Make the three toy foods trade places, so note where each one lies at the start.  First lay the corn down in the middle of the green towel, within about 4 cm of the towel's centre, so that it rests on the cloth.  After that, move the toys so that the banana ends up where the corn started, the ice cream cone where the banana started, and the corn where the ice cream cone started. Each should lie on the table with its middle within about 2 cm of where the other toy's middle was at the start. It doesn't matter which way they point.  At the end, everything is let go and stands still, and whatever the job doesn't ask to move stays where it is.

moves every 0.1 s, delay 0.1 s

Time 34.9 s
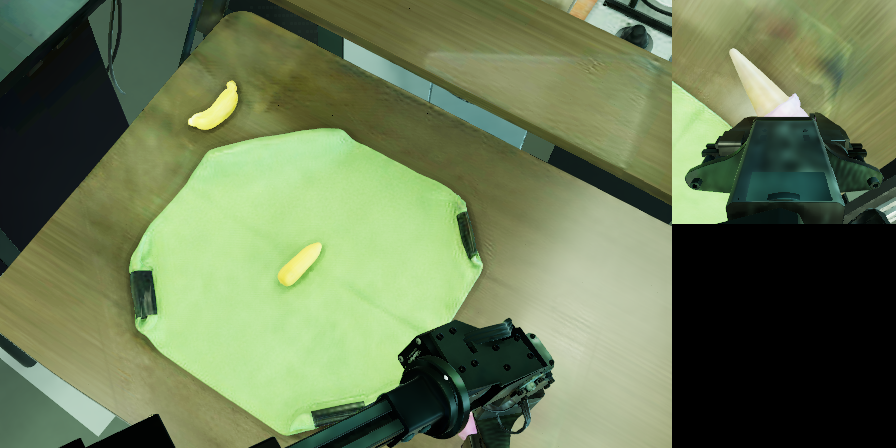C565 R523681286496600498482502598042

R499508488
R500506490
R500503493
R501502496
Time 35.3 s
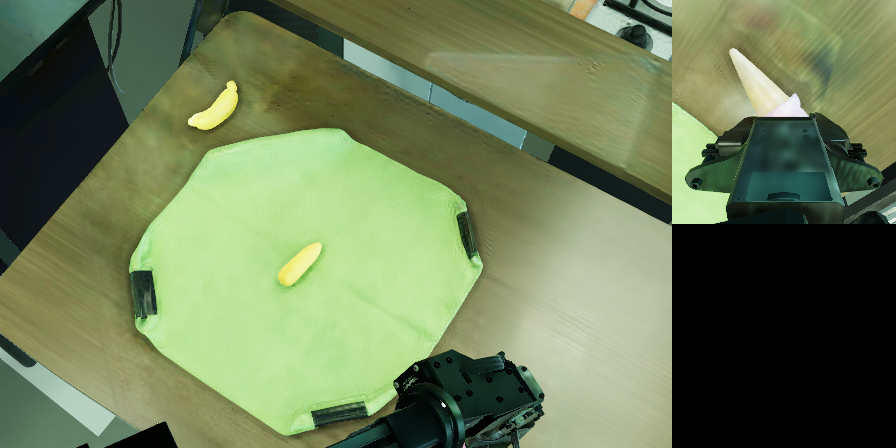C565 R522685282496600498482502598042

R502503498
R501505498
R501507498
R501506498
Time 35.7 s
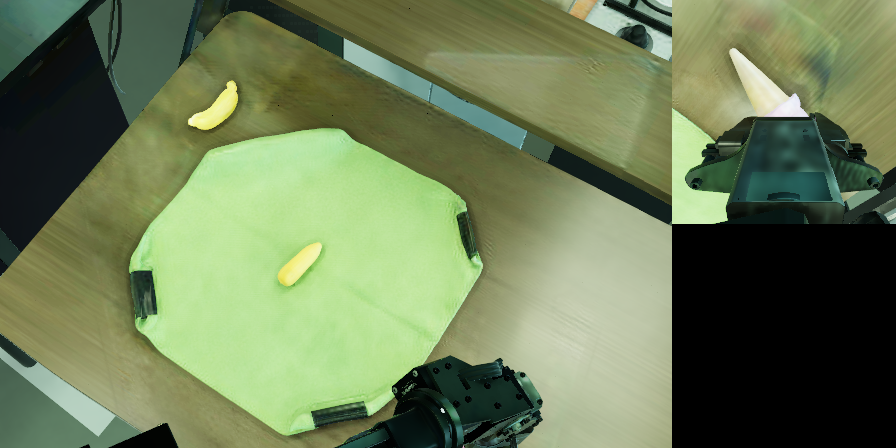C565 R523686282497600499482501598042

R501504499
R500502499
hold
hold
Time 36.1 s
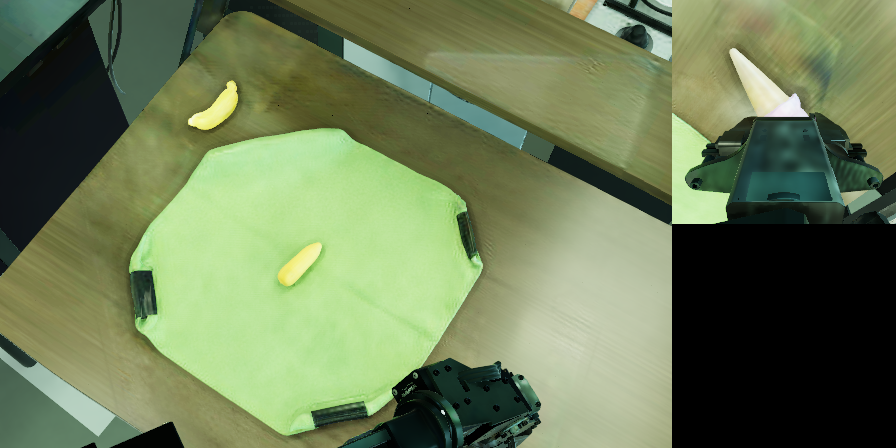C565 R523687282498600499482501598042

hold
R501499499500499500514
R501499499500499500509
R501490499500500500507
R500481499
R498472503500499499500
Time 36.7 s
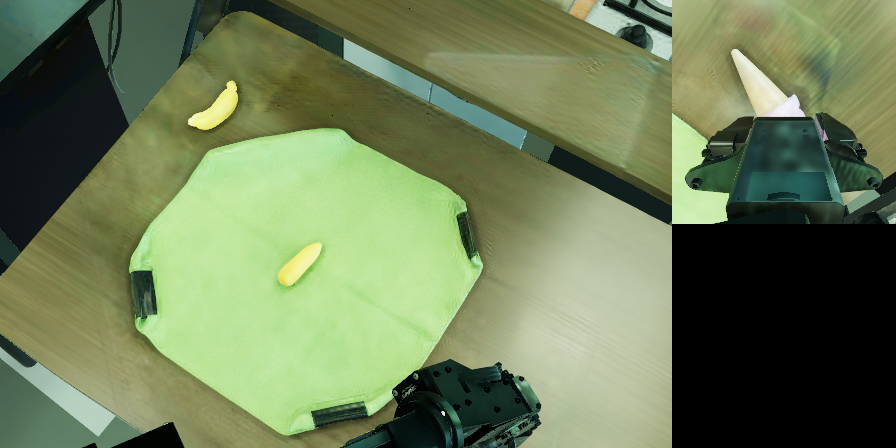C565 R522687281495600497482502598051

R496466509501498498500
R489472520502494498500
R483479530502491497500
R479483535502490497500
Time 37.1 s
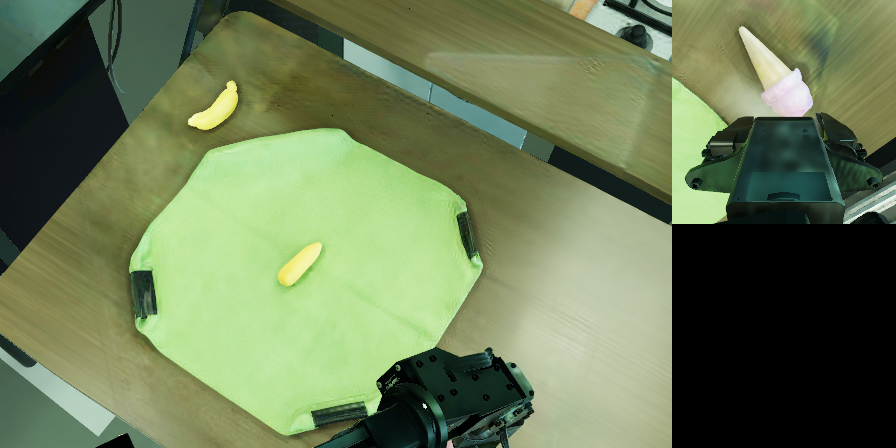C565 R518680283494600497478502598051

R477487536501489498500
R475490535501488499500
R473491535501487499500
R482492526501491499500
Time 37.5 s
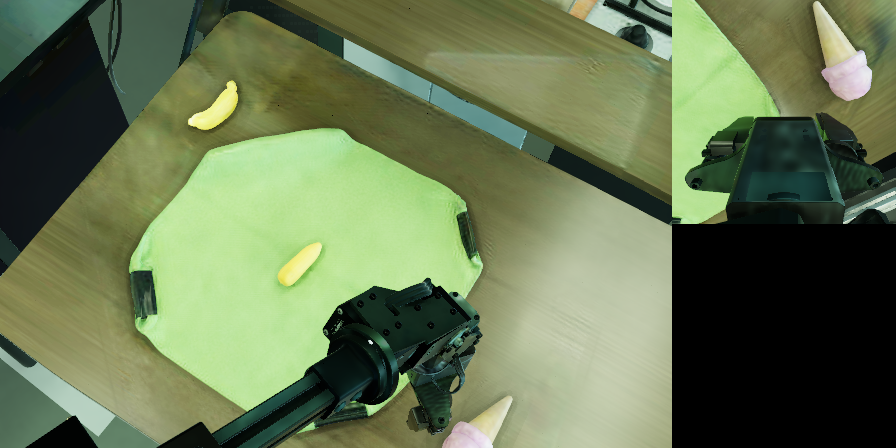C565 R509678295496600496463502593051

R481492526501491499500
R479492531501490499500
R475493536502488499500
R481494527502491499500
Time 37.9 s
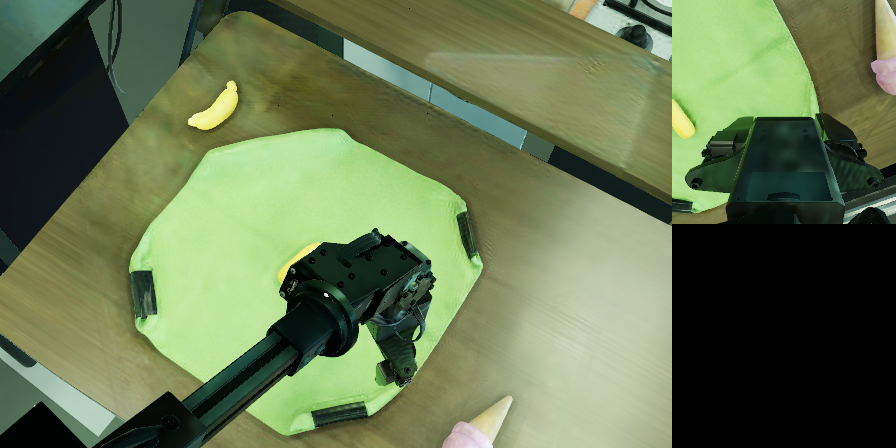C565 R503677302497600496454502589051

R480497527501491499500
R477498531501490499500
R474499534501488500500
R480498526501491500500
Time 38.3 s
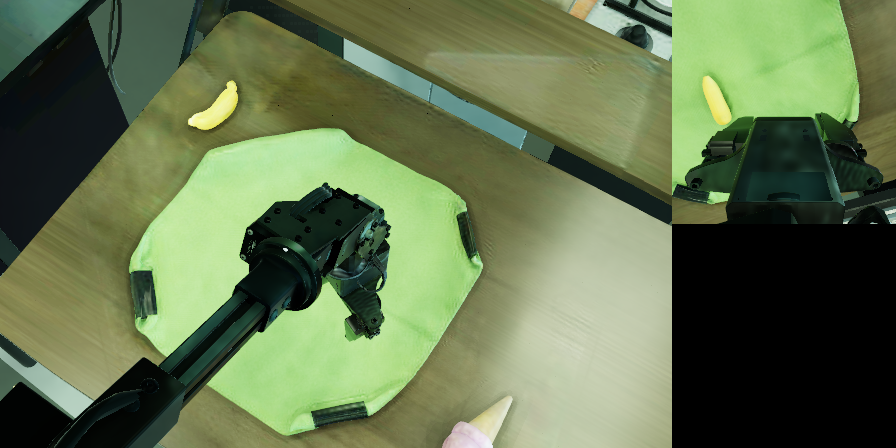C565 R495677313499600497441502581051

R483501522501493500500
R484502521501493500500
R485502520501494500500
R487501518502494500500
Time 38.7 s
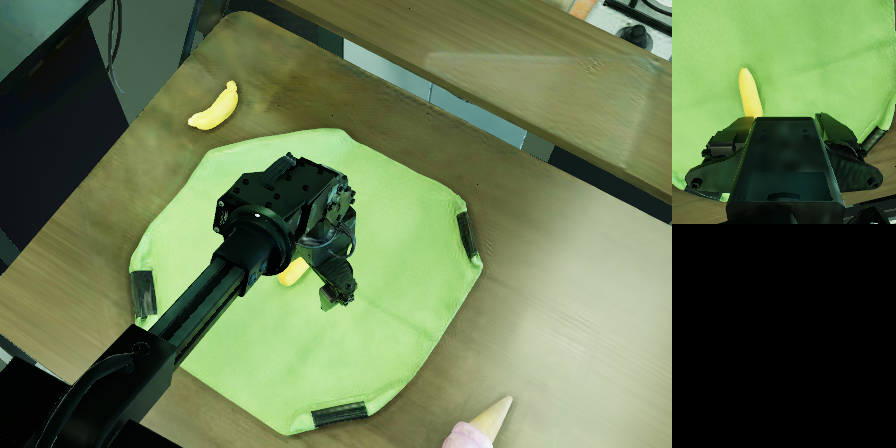C565 R491679318498600495435503576051

R490500516502495500500
R492499514502496500500
R494500512502497500500
R496501511503497500500
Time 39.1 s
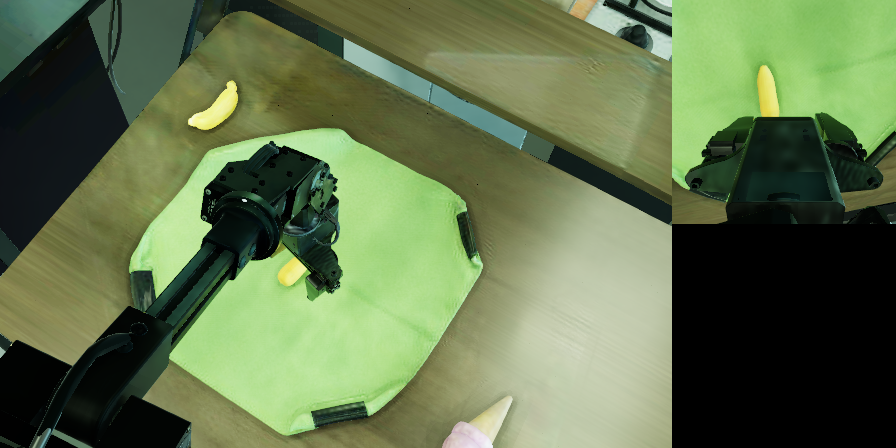C565 R488681320498600494432503573051

R497503510503497499500
R497503509502497499500
R498501508502497500500
R498499507502498500500
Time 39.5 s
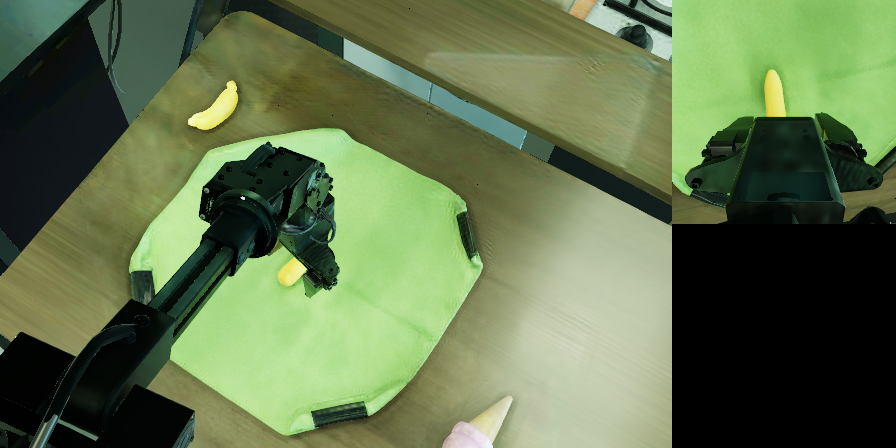C565 R488683321498600495430502571051

R499497507
R499497506
R498497506
R498496507
R499496506
R500497504
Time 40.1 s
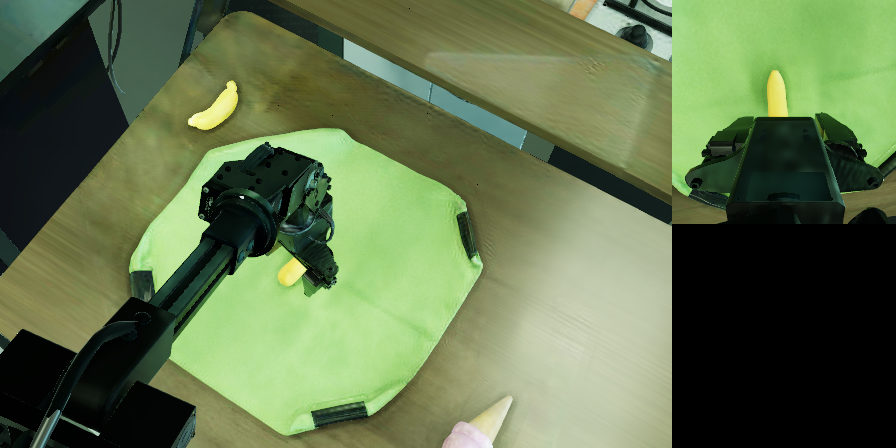C565 R487683322498600496429502571051

R499499502
hold
hold
hold
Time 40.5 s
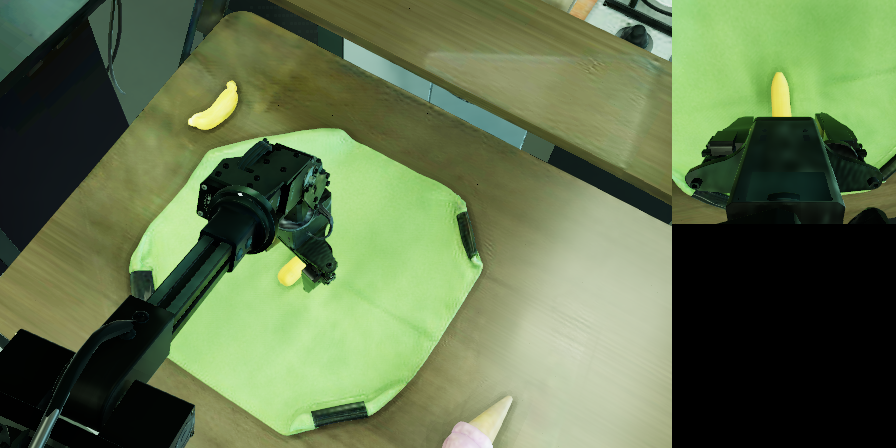C565 R487683323498600496429502570051

hold
R501502500500500500495
R501506499500500500495
R501508499
R501507498
R501508497
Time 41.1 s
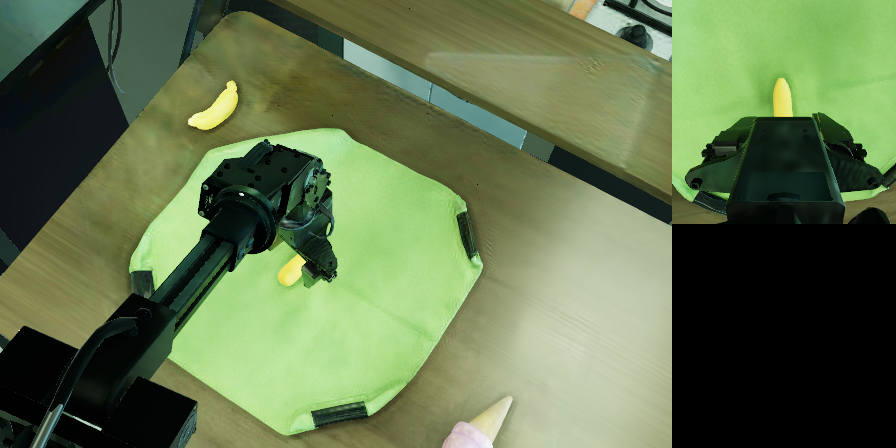C565 R488684324499600497429501570047

R501509497
R501510496
R501509495
R500509495
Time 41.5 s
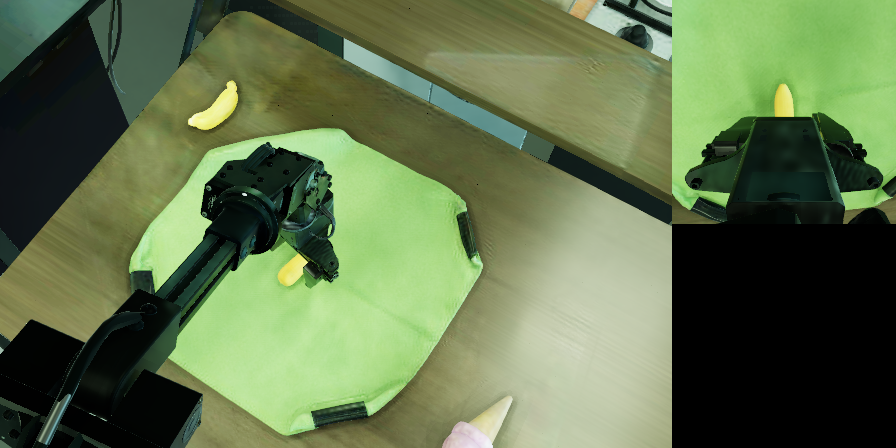C565 R488686324499600498429501570047

R500510495
R501511494
R501510493
R499507493
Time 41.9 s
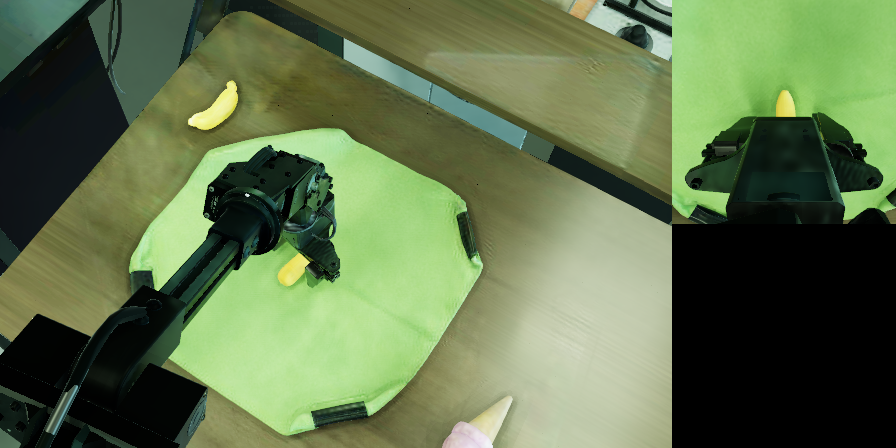C565 R488688325500600500428500570047

R499506493
R499506492
R499505492
R499505493
R500504494
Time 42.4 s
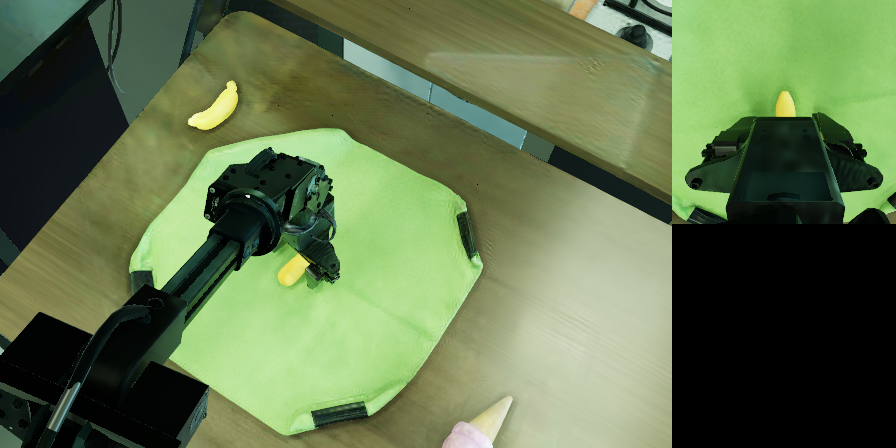C565 R488689325500600499428500570047

R500503495
R501501497
hold
hold
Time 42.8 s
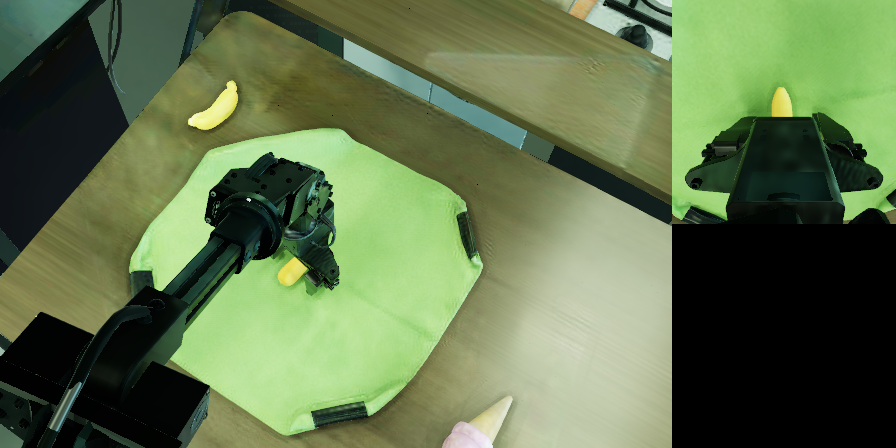C565 R488689324499600498428501570047

hold
hold
R500500500500500500460
R500500501500500500460
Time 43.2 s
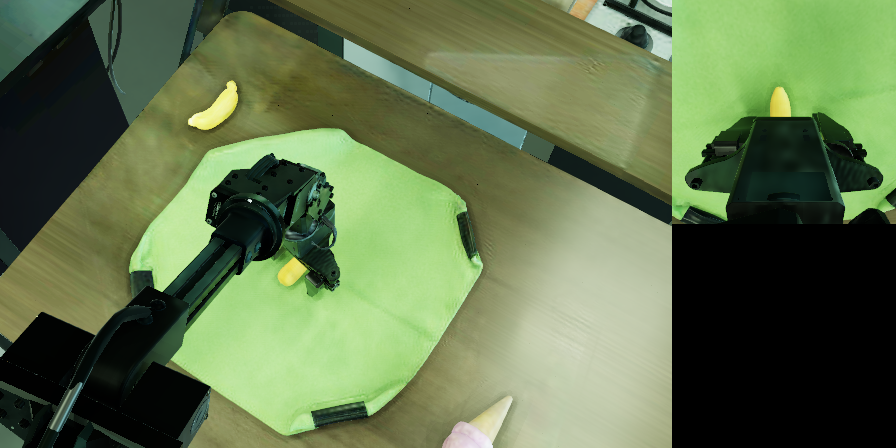C565 R488690323499600498428501570032

R500500500500500500469
R500499501500500500484
R500500501500500500484
R500500500500500500484
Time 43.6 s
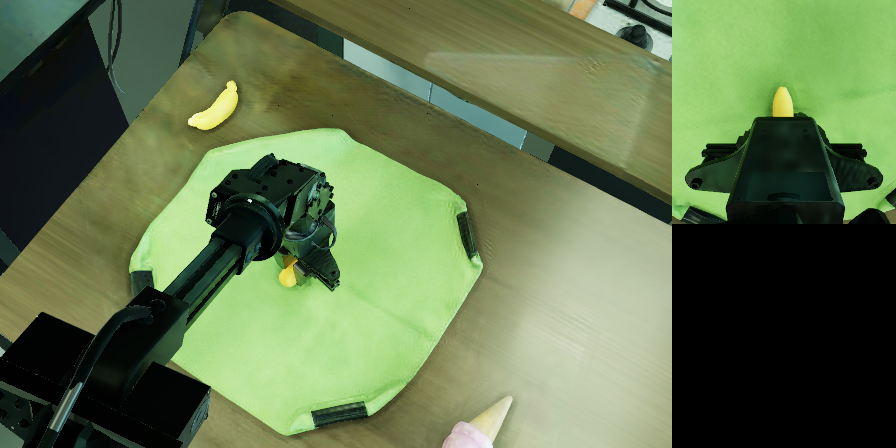C565 R488690323499600497428501570017

R500490500
R500480500
R512473501
R524467504502502499490
R537473506503505498490
R541482505503505498490
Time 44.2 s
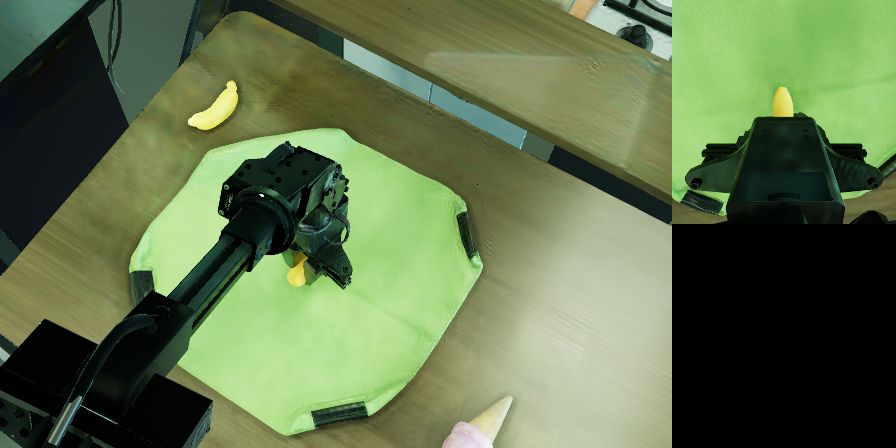C565 R494682322497600495429502571017

R543488503501505499490
R530493501500504499490
R530497500500505499490
R535496502501504499490
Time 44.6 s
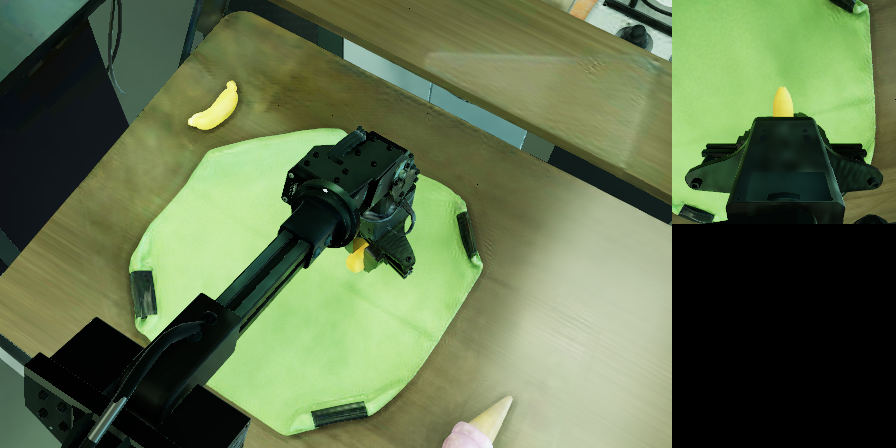C565 R505679323498600497433501574017

R542496503501505499490
R531497500500504499490
R530499499500504499490
R535498501500504499490
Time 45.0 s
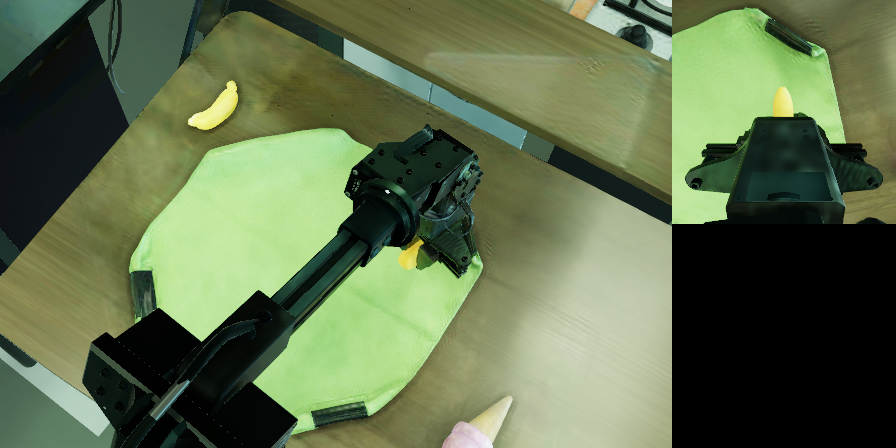C565 R517679324497600498437500577017

R541499501500505499490
R529500499500504500490
R529504499499504500490
R533504500499504499490
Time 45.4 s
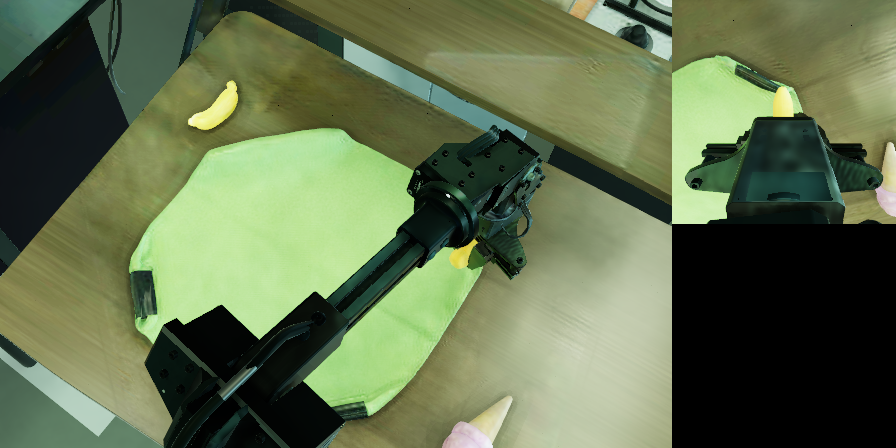C565 R529679324497600498441500580017

R532506501500504499490
R521505498
R512509498
R507510500
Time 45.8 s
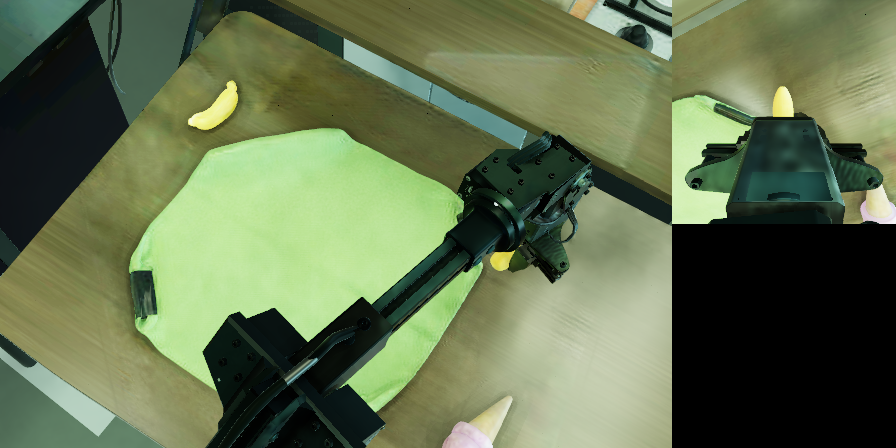C565 R537683324496600498444500583017

R506510501500501498490
R507507502
R507504502
R506504501
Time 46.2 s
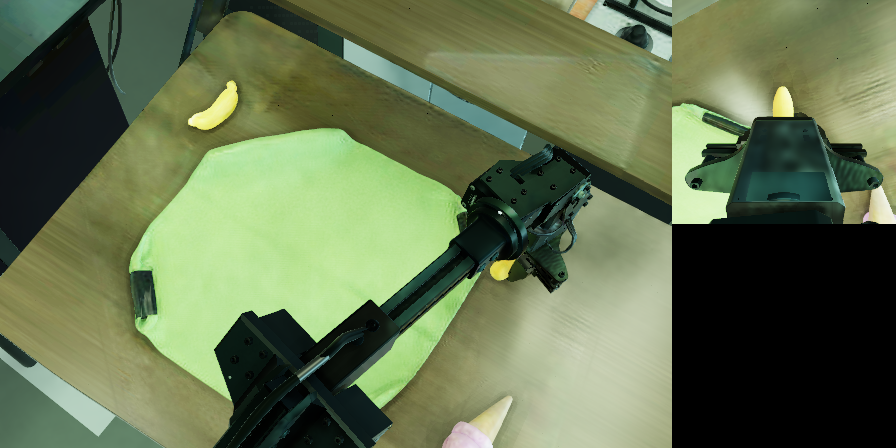C565 R537688323495600497444500583017

R505503502
R505503502
R504504501
R503504500
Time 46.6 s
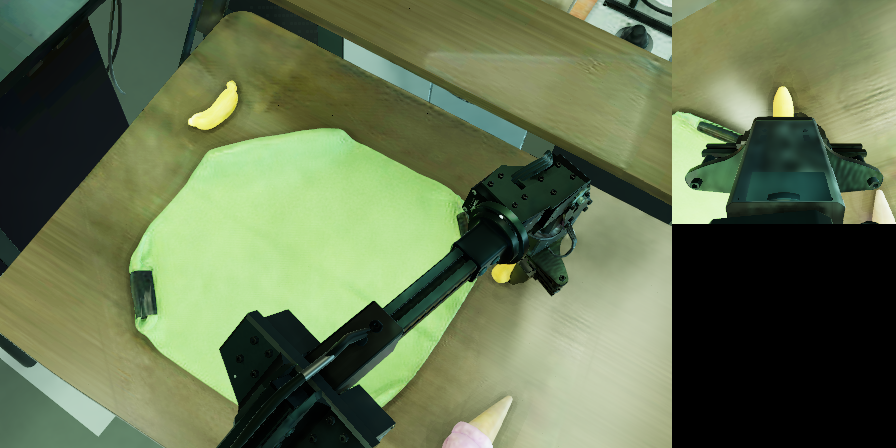C565 R538689324496600498444500583017

R503500500
R503500500
R503499500
R502499500
R503498500
R503499500
R502499500
R502499499
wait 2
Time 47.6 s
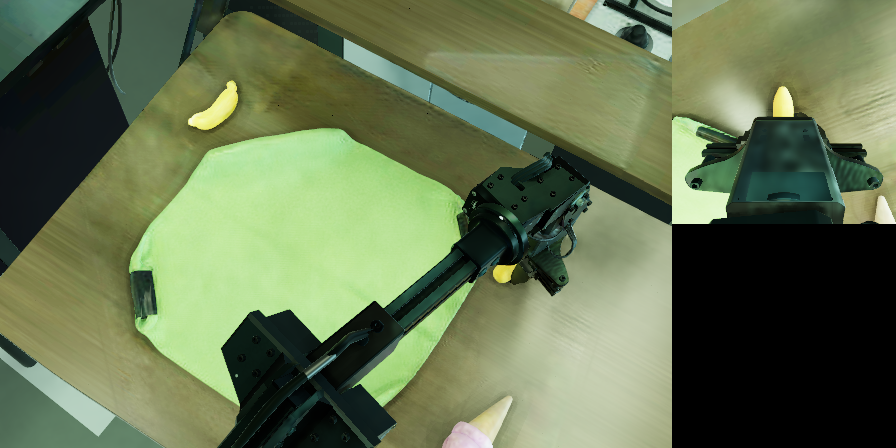C565 R539690324497600498444500583017

hold
hold
R500499500500500500530
R500498500500500500530
R500489500500500500523
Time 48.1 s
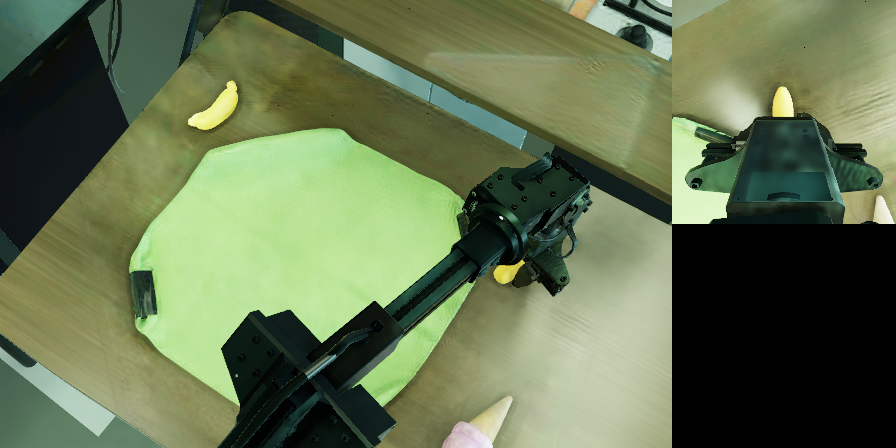C565 R539690324497600498444500583041

R500478500500500500505
R500462501
R501451502
R502456502502500498500
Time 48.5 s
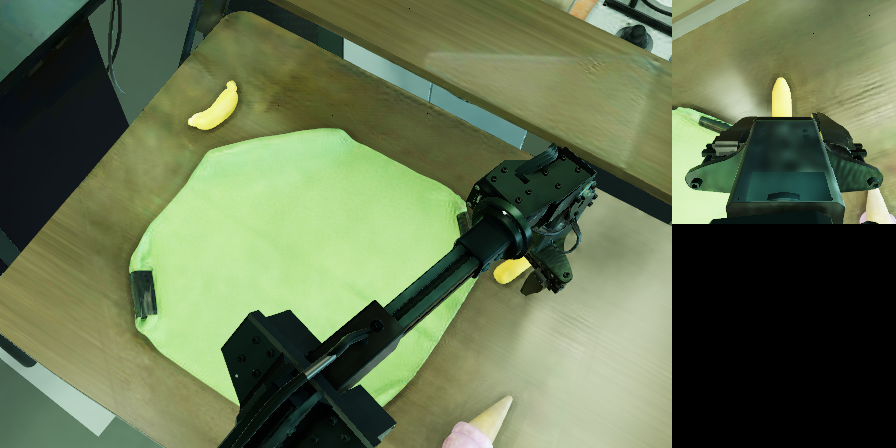C565 R539682323495600496444501583046

R501466502503500497500
R500481501
R499488501
R499491501
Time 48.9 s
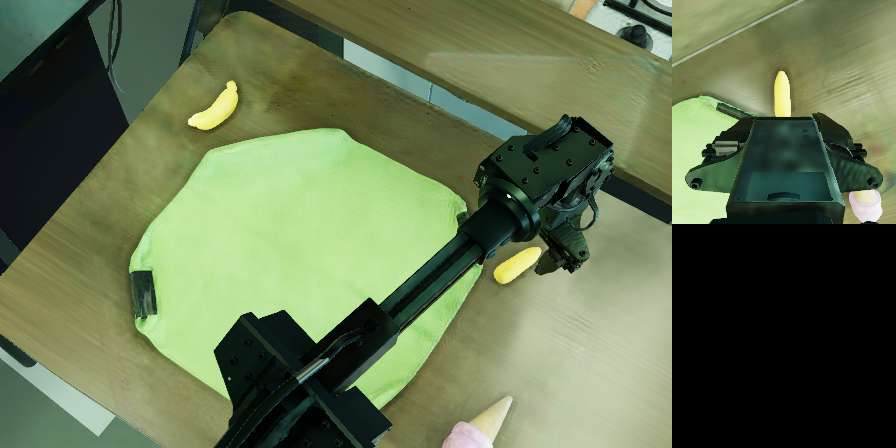C565 R539676324497600498444500583046

R499491501
R499492501
R499492500
R500494500
R499495501
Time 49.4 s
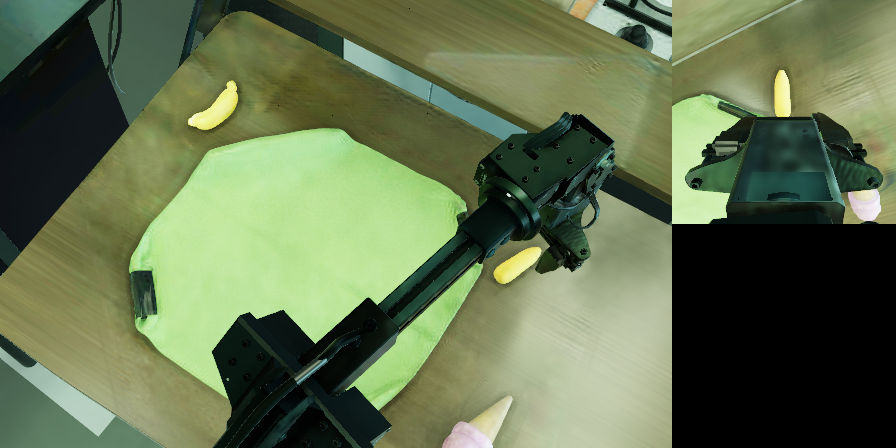C565 R539674324498600498444500583046

R499498501
hold
hold
hold
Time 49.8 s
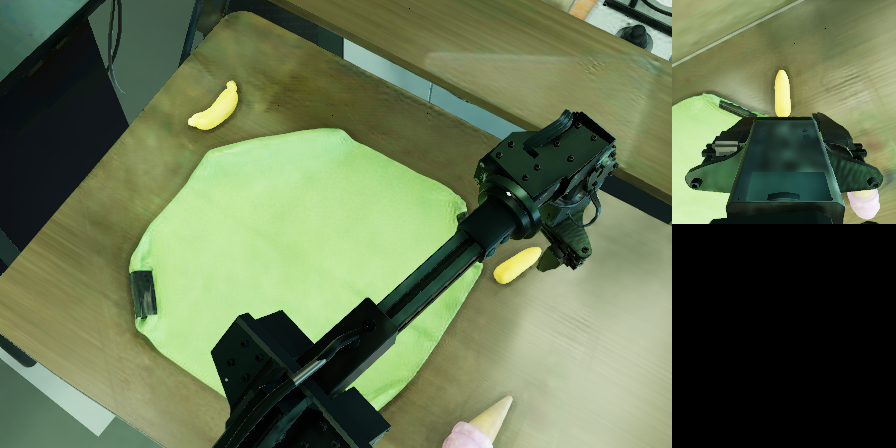C565 R539674324498600498444500583046

hold
hold
hold
hold
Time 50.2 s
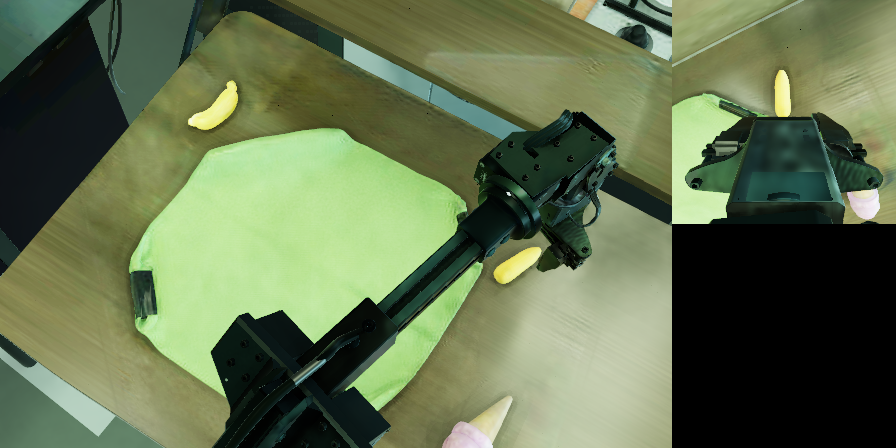C565 R539674324498600498444500583046

hold
hold
hold
hold
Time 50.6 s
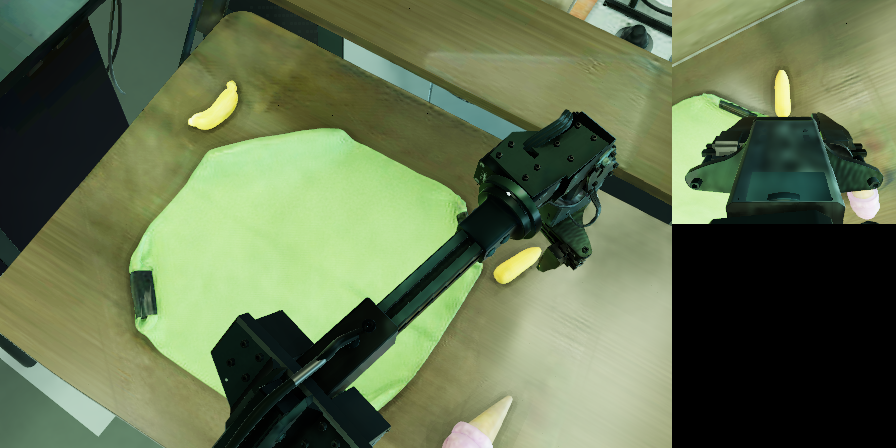C565 R539674324498600498444500583046

hold
hold
hold
hold
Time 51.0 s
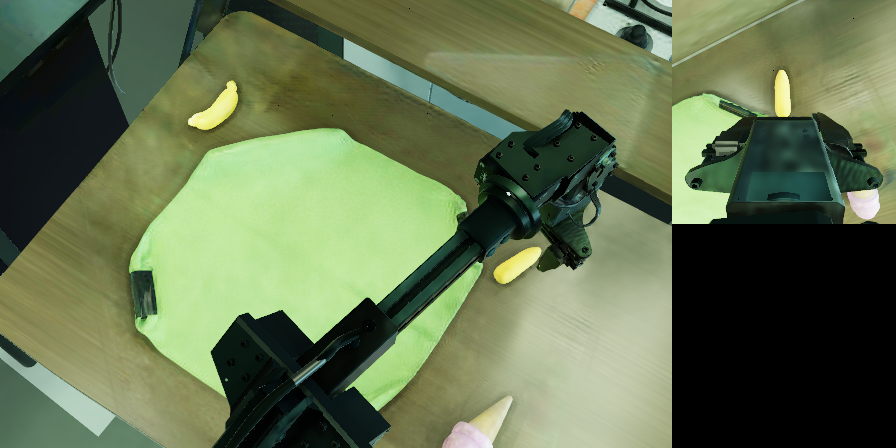C565 R539674324498600498444500583046

done
